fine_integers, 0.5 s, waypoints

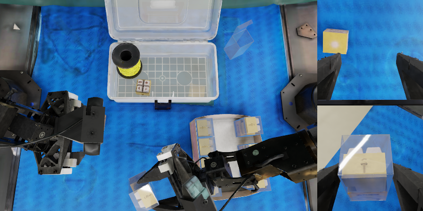R -222 26 193, -29 86 -43, 87 42 25, 50. L -109 178 191, -5 -23 -97, -100 -3 6, 56. Camera -138 10 678, 20 0 -98, 1 -100 0
-22227,2564,19258,-10022,-19083,-9407,5043,-10911,17763,19149,21078,-20401,1761,5554

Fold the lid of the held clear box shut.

-22227,2564,12258,-5097,-22114,-3001,3956,-4931,20018,8149,19336,-20662,3869,5618
